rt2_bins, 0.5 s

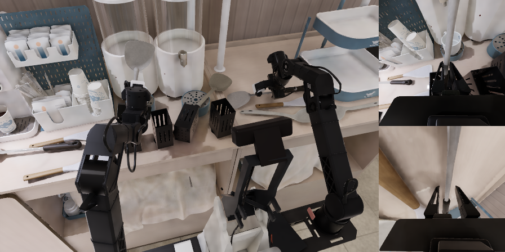R 547 -390 19, 44 -19 -88, 89 -6 45, 37. L 466 215 165, 90 3 -42, -10 -96 -27, 13. Camera -203 197 769, 65 -18 -74, -26 -96 0

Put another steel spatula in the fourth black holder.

0 128 128 128 128 128 128 255 128 128 120 129 129 127 255
